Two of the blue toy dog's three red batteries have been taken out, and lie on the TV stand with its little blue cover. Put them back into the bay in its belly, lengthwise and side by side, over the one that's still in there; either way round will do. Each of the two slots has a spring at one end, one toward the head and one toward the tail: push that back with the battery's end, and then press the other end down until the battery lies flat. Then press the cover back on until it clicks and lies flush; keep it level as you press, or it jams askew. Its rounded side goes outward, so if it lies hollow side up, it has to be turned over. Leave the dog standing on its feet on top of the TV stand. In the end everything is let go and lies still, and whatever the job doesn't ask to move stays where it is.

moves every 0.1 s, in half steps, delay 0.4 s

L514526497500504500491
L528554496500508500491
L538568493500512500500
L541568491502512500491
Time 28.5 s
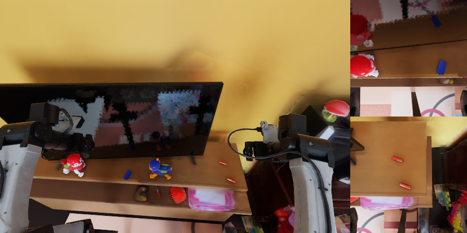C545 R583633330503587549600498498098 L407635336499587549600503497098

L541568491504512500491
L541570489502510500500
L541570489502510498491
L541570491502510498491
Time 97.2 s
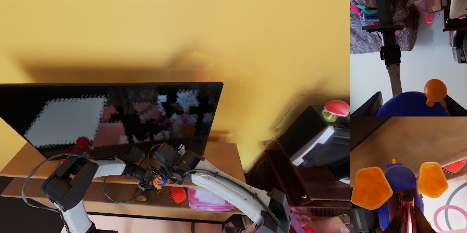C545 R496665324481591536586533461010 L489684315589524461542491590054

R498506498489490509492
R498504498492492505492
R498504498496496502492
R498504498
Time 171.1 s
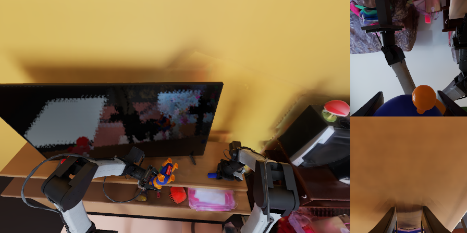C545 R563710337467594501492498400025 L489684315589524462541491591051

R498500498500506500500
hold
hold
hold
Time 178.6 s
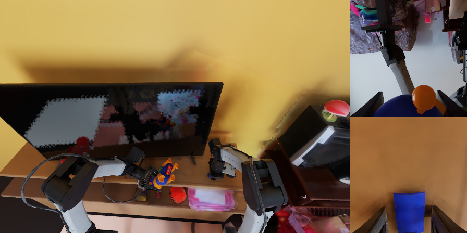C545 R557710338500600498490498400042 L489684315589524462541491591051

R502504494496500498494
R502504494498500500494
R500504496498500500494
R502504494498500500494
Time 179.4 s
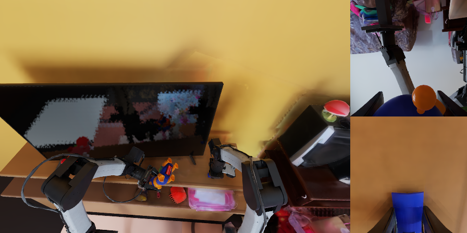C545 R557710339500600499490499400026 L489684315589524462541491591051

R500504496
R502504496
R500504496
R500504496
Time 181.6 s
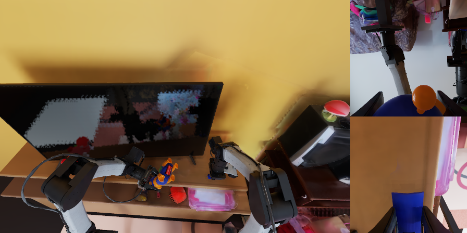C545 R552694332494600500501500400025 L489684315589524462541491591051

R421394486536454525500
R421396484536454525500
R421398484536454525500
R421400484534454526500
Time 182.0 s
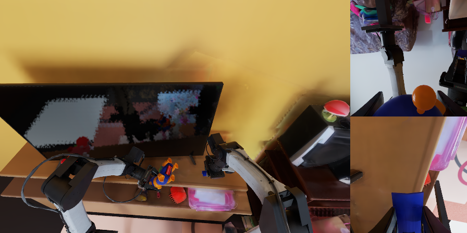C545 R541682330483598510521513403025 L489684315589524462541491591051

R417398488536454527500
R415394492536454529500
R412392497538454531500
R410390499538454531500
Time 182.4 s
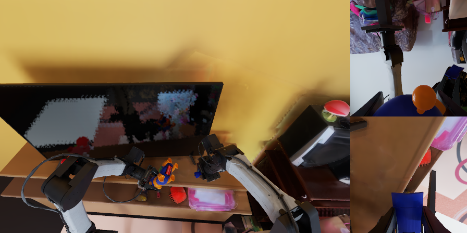C545 R530675325471595513540524412025 L489684315589524462541491591051

R412402501536458529500
R420414504534464528500
R434430505528472524500
R452442506521480518500
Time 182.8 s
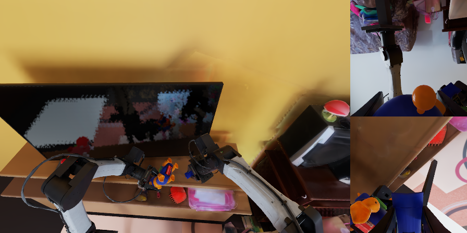C545 R517667323458590514555537425025 L489684315589524462541491591051

R463454509517486515500
R469460512517490513500
R473464512515492511500
R477466512515494511500
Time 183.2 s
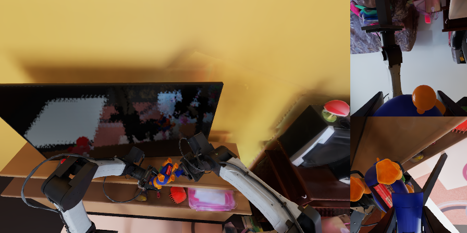C545 R507663323449585515561548437025 L489684315589524462541491591051

R479468510513494509500
R481472509513496509500
R480476507511496509500
R482476507511498507500
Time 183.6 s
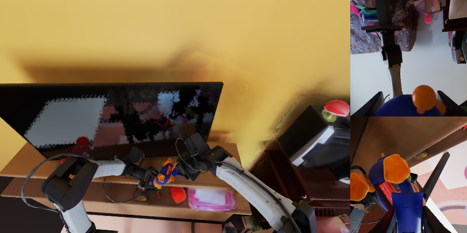C545 R503664324447584515562550440025 L489684315589524462541491591051

R490478503508498505500
R492476503508498505500
R492476501509498507500
R492476501509498507500
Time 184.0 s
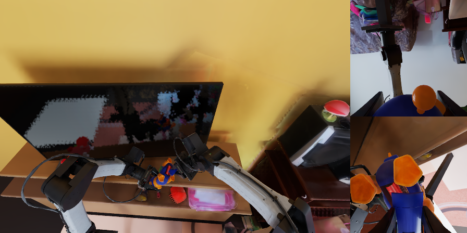C545 R501664325446583516562552441025 L489684315589524462541491591051

R492476501508498505500
R492474499506498506500 L502498496
R492474499506498506500 L502498496
R492474499507498508500 L502498496
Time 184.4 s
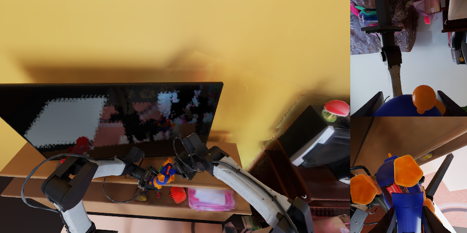C545 R501665326446583517562552442025 L489685316589524462541491591051

R492474499507498508500
R496480498504498506500
R504484504
R504490506
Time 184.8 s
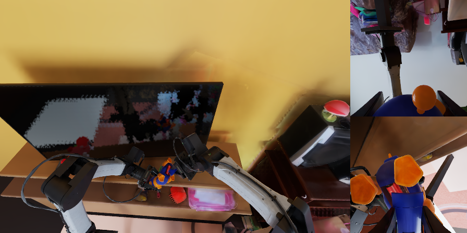C545 R501664326446582517562553442025 L489685316589524462541491591051

R504492506
R502494504
R502494504
R502496504
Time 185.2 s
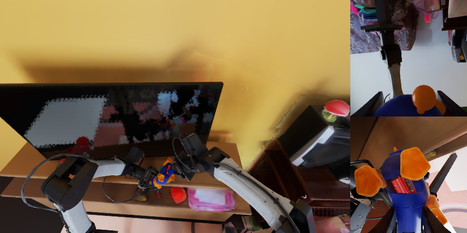C545 R500662325444581518562555444025 L489684316590523462541490591051

R502496504
R502496504
R500496504
hold
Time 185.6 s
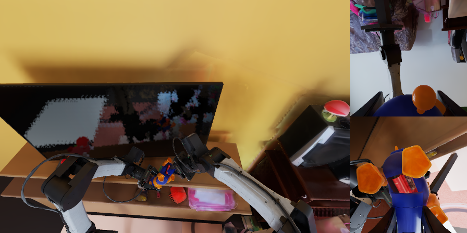C545 R500662325443580518562556444025 L489684315590523462541491591051

hold
hold
hold
hold
R502504502498498500500
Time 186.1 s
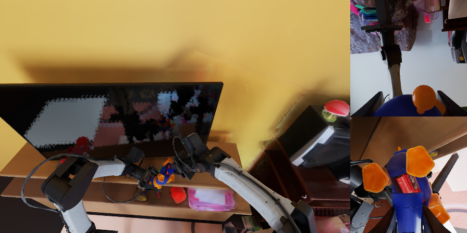C545 R500661325443580519561556445025 L489684315589523462541491591051

R502508506
R498512506496496500500
R494516502
R490520501494496498500
R488526501494496496500
R488530503494496494500
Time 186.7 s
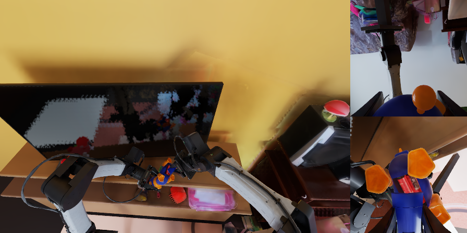C545 R500661326443580519560557444025 L489685315589524462541491591051

R486530503494496494500
R484528501494496494500
R484528501494496494500
R488524499496496496500
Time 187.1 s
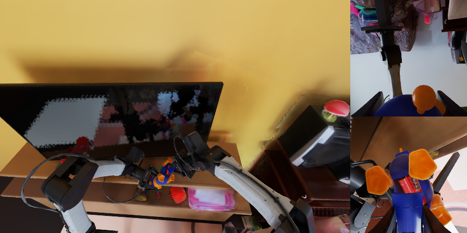C545 R500662326442580517561556444025 L489685315589524462541491591051

R490522497496496496500
R492520495496496496500
R492520495496496496500
R492520497496496496500
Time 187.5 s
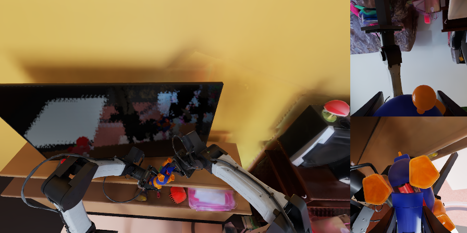C545 R499664328443581516561555443025 L489685315589524462541491591051

R492520497496496496500
R492516495
R494508496
R498502496
hold
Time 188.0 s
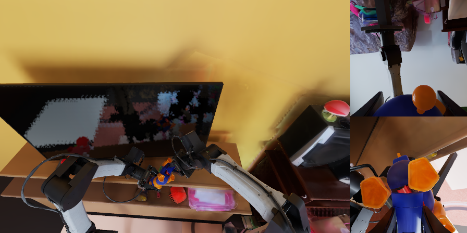C545 R498665328444581515562553443025 L489685315589524462541491591051

hold
hold
R498502500510488499500
R498504500518474499500
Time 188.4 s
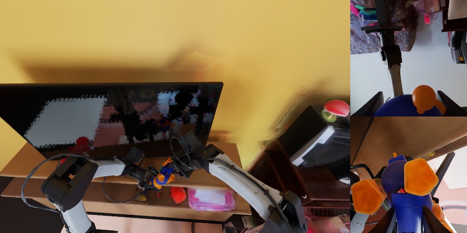C545 R498666327444582514563553443025 L489685315589524462541491591051

R496506500524466496500
R498506500526462494500
R498510502525464492500
R498510502524466494500
R496510502516476495500
R496508502510486497500
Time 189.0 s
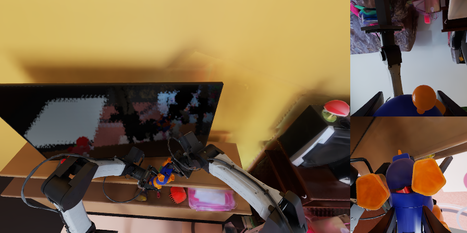C545 R497666327443581514571556457025 L489685315589524462541491591051

R496506502504494498500
R496502502
R498502502
R498502504
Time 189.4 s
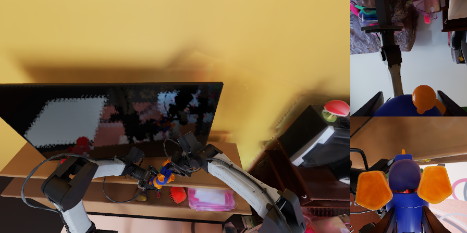C545 R497667327444582513577557471025 L489685315589524462541491591051

hold
hold
hold
hold
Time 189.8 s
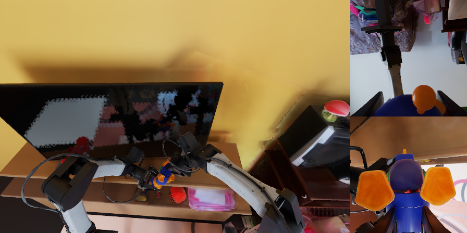C545 R496667327444582512578557473025 L489685315589524462541491591051

R498506504502500502500
R496510504
R496514502
R496520500
R498520498 L504498498
R500518498 L504498498
R502514498 L504498498
R502514498 L504498498
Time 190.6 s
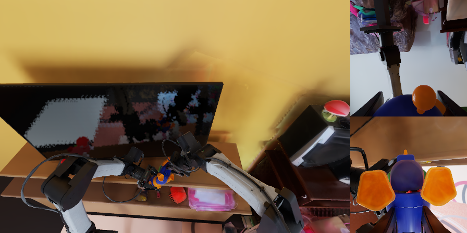C545 R496667328443581513577558474025 L488685316590524463540492591051

R502514498 L502498498
R502512498 L502498498
R502512498 L502496498
R502508498 L504494498
R502506498 L504494498
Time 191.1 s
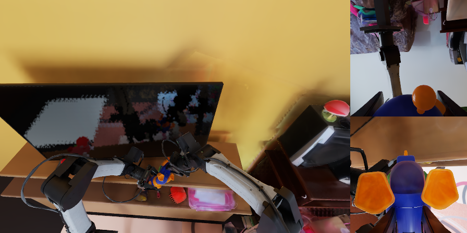C545 R495668328443581513577558475025 L488685316590524463540492591051

R502506498 L504492498
R502506498 L504492498
R502504496 L504492498
R502504496 L504492498
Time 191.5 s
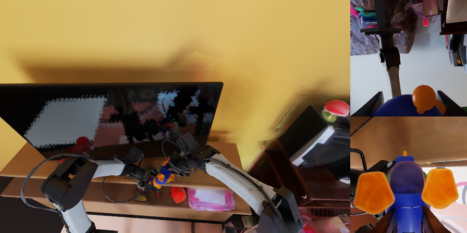C545 R495669328443581513577558475025 L488686316589525463540493592051

R502504498 L504492498
R502504498 L504492498
R502504498 L504492498
R502504498 L502492498
R502504498 L502492498
R502504496 L504492498
R502504498498500500514 L504492498
R502504498498500500508 L502492498
R502504496 L502492500
R504506496 L500492502
R502506496 L500492502
R502506496 L500492502
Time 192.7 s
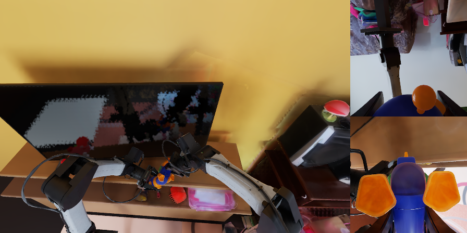C545 R495669328443581514577559475033 L489686316589525463540492591051

R502506496 L500492502
R504496494 L500492502
R505488492 L500492502
R507478491498502496500 L500492502
R509470491 L500492502
R506474494 L498496506
R504480496 L497502508
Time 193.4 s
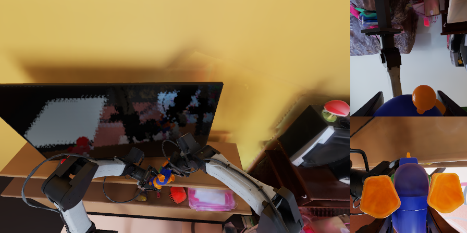C545 R495669328443581514577559475033 L489686315589525463540492591051

R504482496 L497506508502496504490
R504484496 L497506508502496504490
R504484496 L497506508502496504490
R504484496 L496506506502496504490
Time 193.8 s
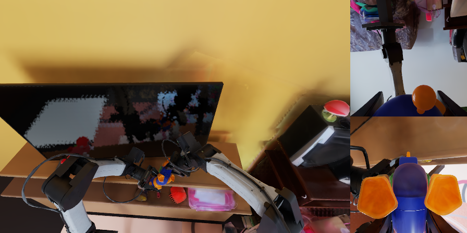C545 R496667328443581513577558474033 L489684315589522461542492590051

R502484498 L496508506502496506490
R502486500 L496510506500496506490
R502486500 L496510504499496508490
R502488500 L496510502499496508490
R500490500 L496510502499496508490
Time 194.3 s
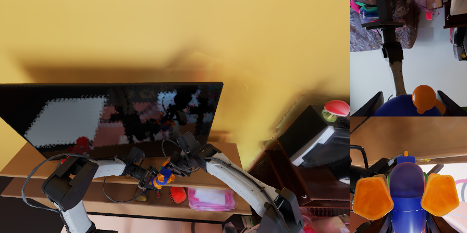C545 R496667327444582512578557474033 L489683315589521461542490590051

R500490502 L498512500499498508490
R500492504 L498512500496498506490
R500494504 L498510500
R500496504 L498508500
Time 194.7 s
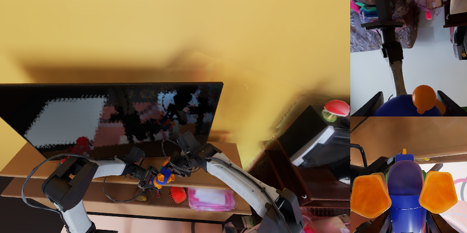C545 R496666327445582512578556473033 L489683315589522461542489590051

R500496504 L498506500
R500496504 L498506500
L498506500
L500504500
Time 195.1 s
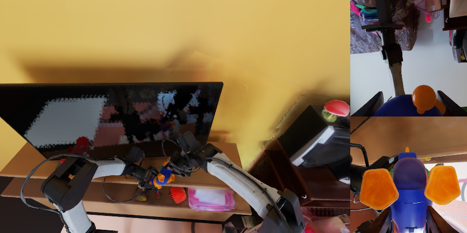C545 R496665327444582512578557474033 L489684315589523461542490590051

L500504500
L498504500
L500504500
L500504500
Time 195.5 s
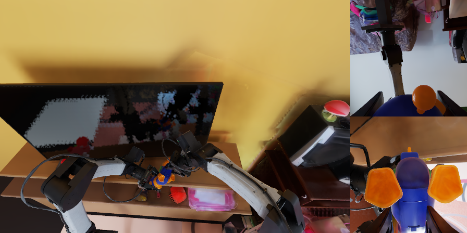C545 R496665327444582513578557474033 L489684315589524461542491590051

hold
hold
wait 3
R504502500500500500474
R508504501500500500474
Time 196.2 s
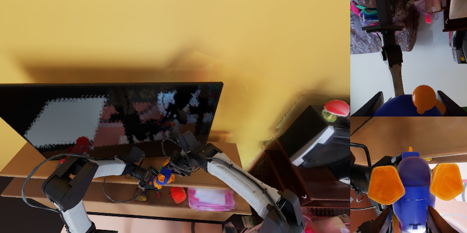C545 R496665327444582513578557474033 L489684315589524461542491590051

R506510500500500500489
R504518498
R504524498
R505534492
R505540490494500496500
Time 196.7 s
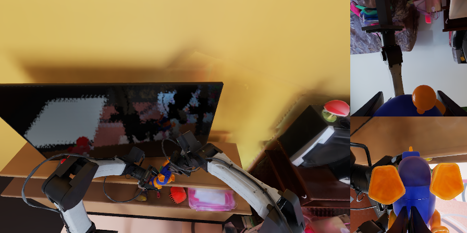C545 R496665327444582513577558474005 L489684315589524461542491590051

R505542488494500496500
R505536490494500496500
R507534489494500494500
R507532487494500494500
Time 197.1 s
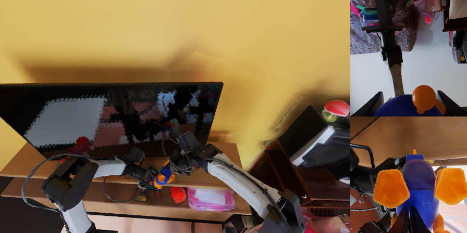C545 R495665328442580515577559475004 L489684315589524461542491590051

R507532489494500494500
R507532489494500494500
R507532489494500494500
R507530489494500494500 L500496498
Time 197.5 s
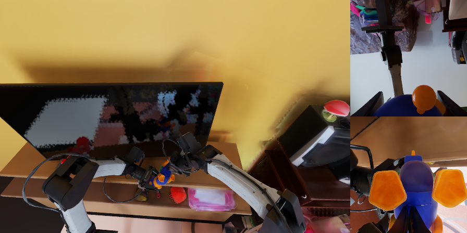C545 R495666328442580515576560475004 L489685315589524462541491591051

R505524492494500496500 L500494496
R503520492494500496500 L500492496
R502516494494500496500 L500490496
R502516494494500496500 L502490496
R502514496 L502490496
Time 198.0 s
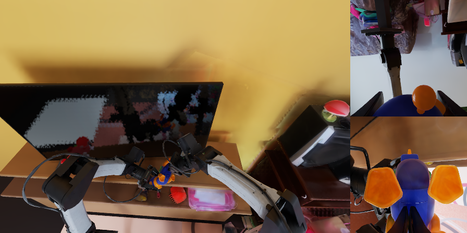C545 R496668328443581515577559475004 L489686316589526462541492591051

R502514496 L502490496
R502512496 L502490496
R500512498 L502490496
R500512498 L502490496
R500510498 L502490498
R500508498 L502490500
R500508500 L500488500
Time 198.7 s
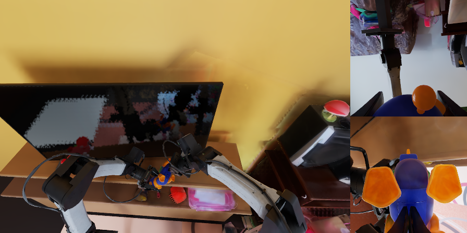C545 R496668327443581515577559475004 L489686315589526462541493591051

R500508500 L502488500
R500508498 L502490500
R500508500 L502490500
R500508500 L500490500
R500508500 L500490500
R500508500 L502490500
R500508500 L502490500
R500508500 L502490500
R500488502 L502490500
R500468504 L502490500
R520448499 L500492502
R532430502506498504500 L500500504
R538416503511498507500 L501506508505496508490
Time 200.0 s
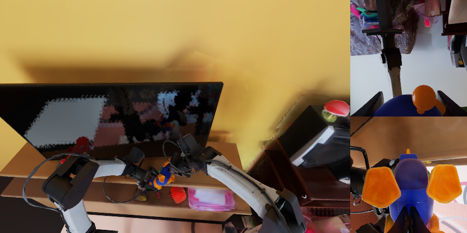C545 R496668327443581514577558474004 L489686315589525462541493591051

R546422505519492513500 L497522508511492519490
R550430500525486516500 L490536507516488529490
R557450490525482516500 L488538507522486532490
R563474479519480513505 L487538509529484534490
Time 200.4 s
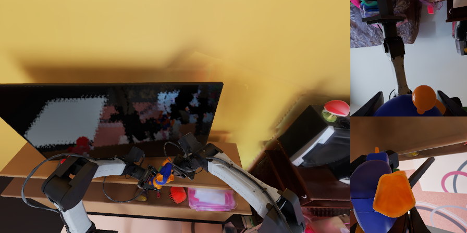C545 R502669323451587505581548467004 L489680314590517459543487589051

R563484479519482511505 L485542509531484536490
R561484481519482513500 L481550509529484538490
R565468485521486514519 L479554508527484540490
R570456493523490514519 L479556508529486540490
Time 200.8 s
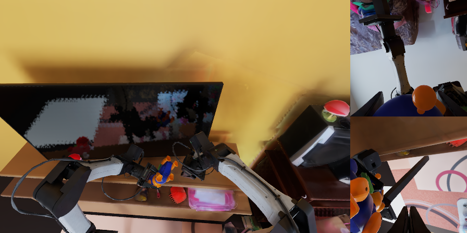C545 R512668321450587505582549470004 L489676315590521462542478588051

R570450497525492516509 L481554509529486538490
R568444501527498516524 L481552509531488538490
R568440503525502516524 L479552508531488540490
R569438505527504514512 L479552510531488540490
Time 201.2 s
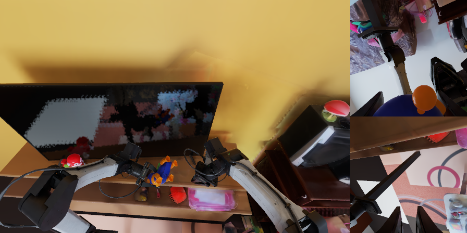C545 R525672316450587501583548471021 L488674315590532469541465584051

R541444509529498512500 L477548514537488541490
R513450515531492510500 L473548518541488543490
R497454514529492508500 L474546524545490545490
R495456514525494506500 L474546528547490545490
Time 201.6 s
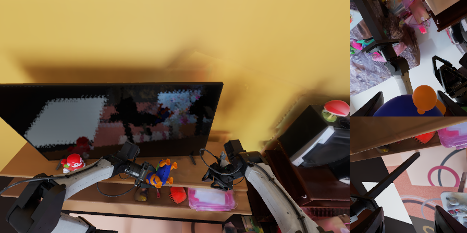C545 R541669313447585504579551465049 L487672315588543478543452577051

R497456514523496506500 L475544536549490544490
R497456514523498506500 L473540540551490544490
R497460514520498505500 L473538544554492546490
R497470512514498503500 L471538544554492546490
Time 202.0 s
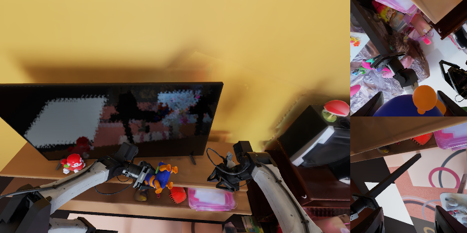C545 R543668313446584506579553468049 L485672314584553486548443567051

R499484508508500501500 L471538546554492546490
R500496504 L467538549554490546490
L468538553554490546490
L466536555554488548490
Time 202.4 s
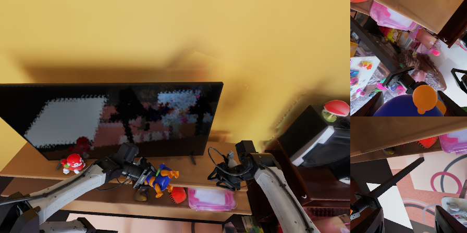C545 R543664314444582511578556473049 L485672316578563497556434550051

L468534557556488548490
L468528560558488546490
L467526563558488546490
L463528563556486546490
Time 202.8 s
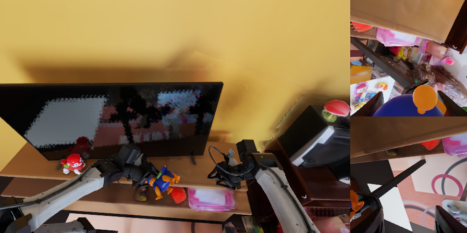C545 R543663314444582512578557474049 L484673318570570510565430530051

L461528563556486548490
L459530563556484548490
L456532561556482550490
L452536560554480550490
